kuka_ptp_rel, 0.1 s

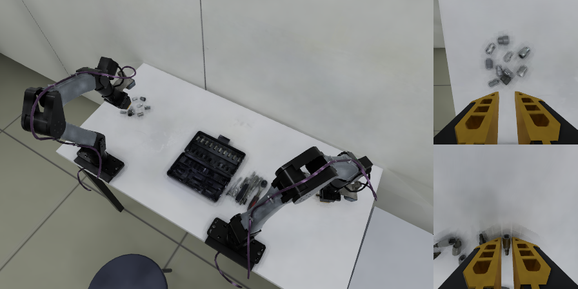R joints -34 119 81 -54 -1 33, 311 -510 14, -1 4 -100, -92 -39 -1, 11. L joints 16 67 40 -44 5 15, 235 361 87, 34 0 -94, 0 -100 0, 19. Camera -239 -376 1035, 45 27 -85, 51 -86 0

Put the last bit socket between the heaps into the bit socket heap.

R: PTP_REL {A1 -0.12, A2 -0.38, A3 -0.09, A4 0.01, A5 -0.08, A6 -0.11}
R: GRIP(0.0)
L: GRIP(18.1)
